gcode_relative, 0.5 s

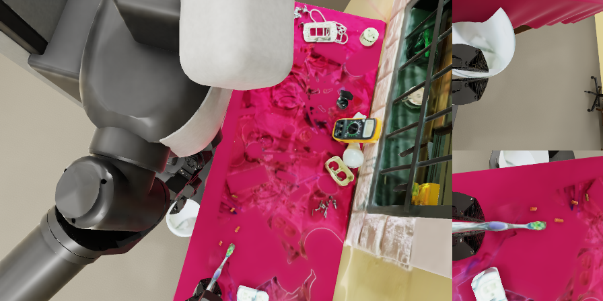R 167 -422 38, 13 43 -89, 96 -27 1, 12. L -26 -263 -56, -26 -72 -65, -94 34 0, 5. Camera 148 -200 967, -5 17 -98, 96 26 0

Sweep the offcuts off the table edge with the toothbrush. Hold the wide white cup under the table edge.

T1 G91 G1 X-7.0 Y2.3 Z-13.9 A-0.1 B-0.1 C0.0 S0.0
T2 G91 G1 X-0.6 Y0.8 Z-0.6 A0.1 B0.1 C0.0 S0.0
